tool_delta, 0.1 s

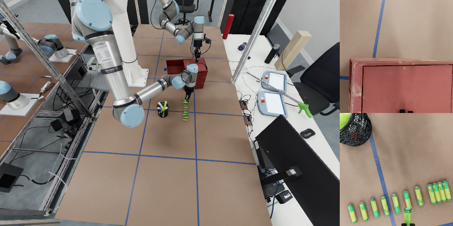R 142 896 761, 1 100 -2, 32 2 95, 8. L 236 777 1108, 3 90 -43, 9 -43 -90, 8. Camera 1009, 0 82 58, 100 0 0

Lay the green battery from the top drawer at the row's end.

R471393555498497478492 L500500500500500500499
